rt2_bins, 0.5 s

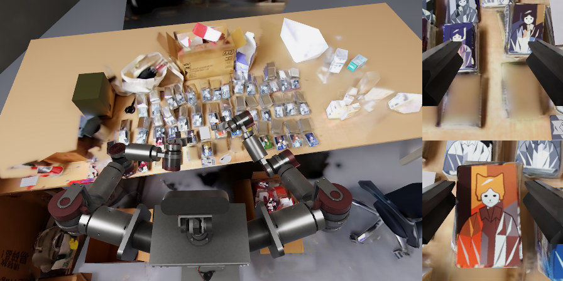R 622 -89 64, 56 12 -82, 22 -97 1, 60. L 486 138 131, 56 6 -82, 10 -99 0, 57. Camera -142 -46 1216, 50 1 -87, -1 -100 -2

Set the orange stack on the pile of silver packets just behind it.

0 98 112 168 128 127 128 65 128 128 128 128 128 128 75
